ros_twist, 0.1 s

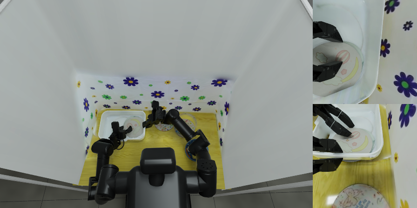R 443 83 69, 2 47 -88, -2 -88 -47, 14. L 455 237 24, 66 -17 -73, -9 -99 14, 55. Camera -85 -5 1349, 49 0 -87, -3 -100 -1

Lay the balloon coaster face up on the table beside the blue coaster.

right_twist: {linear: {x: 0.000, y: 0.000, z: 0.000}, angular: {x: 0.00, y: 0.00, z: 0.00}}
right_gripper: {position: 0.007}
left_twist: {linear: {x: 0.003, y: 0.057, z: -0.003}, angular: {x: 0.00, y: 0.00, z: 0.00}}
left_gripper: {position: 0.055}
